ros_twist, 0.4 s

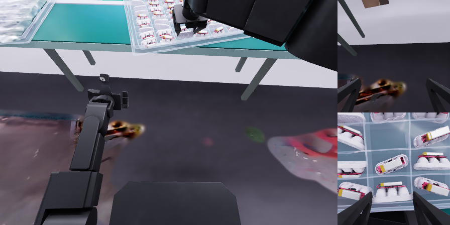R 759 -35 43, 37 7 -93, 19 -98 0, 61. L 612 269 -140, 85 8 -53, 1 -99 -13, 99. Base. Camera 215 23 372, 51 1 -86, 1 -100 -1

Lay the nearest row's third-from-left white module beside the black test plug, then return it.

right_twist: {linear: {x: 0.001, y: -0.007, z: -0.026}, angular: {x: 0.00, y: 0.00, z: -0.01}}
right_gripper: {position: 0.056}
left_twist: {linear: {x: 0.000, y: 0.000, z: 0.000}, angular: {x: 0.00, y: 0.00, z: 0.00}}
left_gripper: {position: 0.099}
cmd_vel: {linear: {x: 0.000, y: 0.000}, angular: {z: 0.000}}
